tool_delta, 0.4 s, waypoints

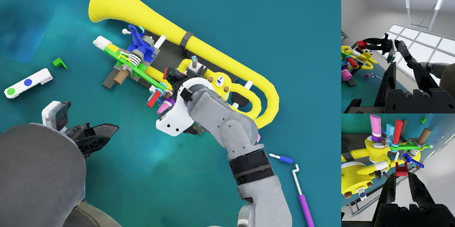R 11 763 373, -33 62 71, -78 -61 17, 23. L -112 749 251, 85 -52 8, -30 -61 -73, 32. Camera 949, 0 93 36, 100 0 0

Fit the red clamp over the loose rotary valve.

R482485495539504497484 L500500500500500500499
